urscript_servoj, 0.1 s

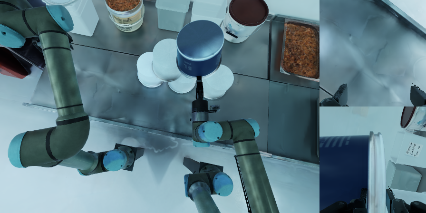R joints 107 -106 114 -7 97 79, 481 -54 422, 99 16 -3, 1 -21 -98, 29. L joints 112 -76 56 -70 -90 -14, 483 640 454, 0 0 -100, -59 81 0, 88. Camera 136 73 1110, 24 5 -97, 20 -98 0
servoj([1.8636, -1.8529, 1.9934, -0.1238, 1.6957, 1.3789]) # right
rq_move(170) # right
servoj([1.9482, -1.3244, 0.9693, -1.2251, -1.5795, -0.2357]) # left
rq_move(0) # left

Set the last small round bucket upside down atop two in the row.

servoj([1.7841, -1.8782, 2.0692, -0.1725, 1.7549, 1.5551]) # right
rq_move(254) # right
